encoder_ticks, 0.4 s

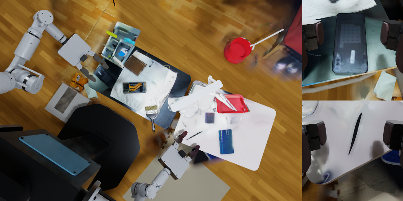R joints 56 -100 83 94 -67 -22 -113, 378 -492 56, 74 -21 -64, -30 -95 -3, 101. L joints -109 -88 83 -70 -46 102 103, 428 236 64, -11 -74 -67, -98 18 -3, 102. Camera 346 -206 1420, 8 5 -100, 54 -84 0
2682,908,2996,3116,1282,1802,761,101,809,1048,2989,1253,1521,3204,3215,102

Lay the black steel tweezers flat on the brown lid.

2797,971,2914,3136,1499,1577,657,13,864,1019,2991,1184,1544,3205,3198,102
